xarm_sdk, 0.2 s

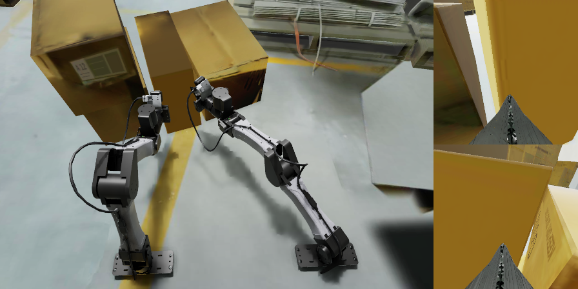R 617 134 211, 76 65 -3, 64 -75 15, 0. L 574 269 186, 98 -4 -20, -5 -100 -1, 0. Camera -140 49 940, 55 0 -83, -4 -100 -2
right.set_servo_cartesian([616.9, 133.6, 210.6, 100.9, -81.3, 119.5])
right.set_gripper_position(0)
left.set_servo_cartesian([574.1, 269.3, 185.6, -177.1, -78.5, -5.4])
left.set_gripper_position(0)

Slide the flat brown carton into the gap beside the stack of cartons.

right.set_servo_cartesian([626.9, 131.7, 195.2, 127.1, -83.2, 83.4])
right.set_gripper_position(2)
left.set_servo_cartesian([586.2, 275.6, 197.0, -170.0, -81.6, -15.4])
